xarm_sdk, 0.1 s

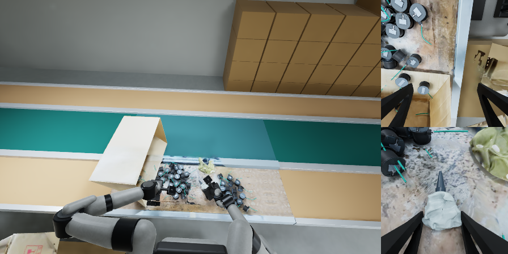R 444 -99 15, 54 45 -71, 66 -75 2, 51. L 314 190 165, 2 1 -100, -100 -2 -2, 89. Camera -71 9 1165, 68 1 -74, 4 -100 2
right.set_servo_cartesian([443.9, -99.5, 15.2, 178.6, -44.8, 42.3])
right.set_gripper_position(479)
left.set_servo_cartesian([314.1, 190.2, 165.3, -178.8, 0.7, -88.9])
left.set_gripper_position(843)

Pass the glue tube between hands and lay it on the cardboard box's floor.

right.set_servo_cartesian([441.5, -96.4, 42.3, 179.0, -44.7, 42.1])
right.set_gripper_position(419)
left.set_servo_cartesian([317.4, 179.3, 165.1, -177.5, -4.0, -86.5])
left.set_gripper_position(610)
